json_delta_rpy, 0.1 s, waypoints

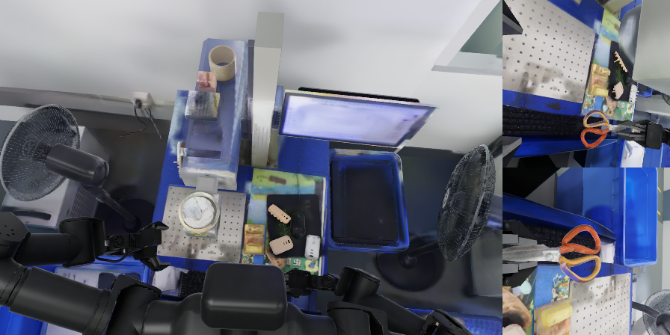R 141 -102 68, -3 77 -63, 100 5 1, 21. L 214 251 183, 15 -63 -76, -97 -23 -1, 107. Camera 50 -12 1362, 36 2 -93, 9 -100 1

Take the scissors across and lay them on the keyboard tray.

{"right": {"position": {"x": -14.0, "y": -19.0, "z": -8.1}, "rotation": {"roll": -0.4, "pitch": 0.6, "yaw": 0.8}, "grip": 0.00}, "left": {"position": {"x": 1.0, "y": 10.1, "z": 9.4}, "rotation": {"roll": -1.0, "pitch": -0.1, "yaw": -0.1}}}
